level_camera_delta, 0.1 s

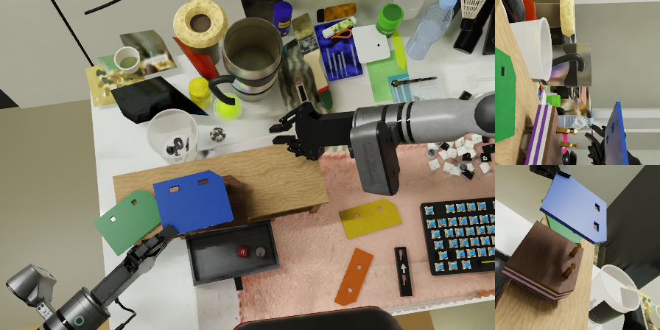R 52 813 279, -81 57 12, -29 -58 76, 15. L -115 795 118, 70 7 71, 5 -100 4, 4. Camera 989, 0 96 27, 100 0 0

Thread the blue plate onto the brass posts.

R500500500500500500501 L521511512501514503496
